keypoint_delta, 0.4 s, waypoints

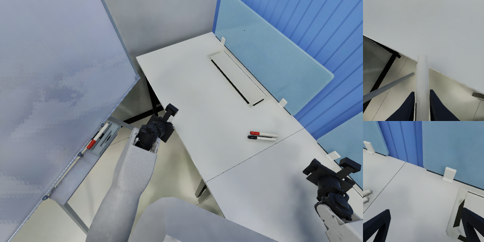R 534 661 178, 53 49 69, 79 -1 -61, 81. L -64 676 371, 24 74 63, 81 22 -55, 17. Base. Head 22 60. Camera 817, 0 87 49, 100 0 0

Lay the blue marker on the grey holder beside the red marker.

R500500500497500503504500497 L372502469453491528480494505 B500500500
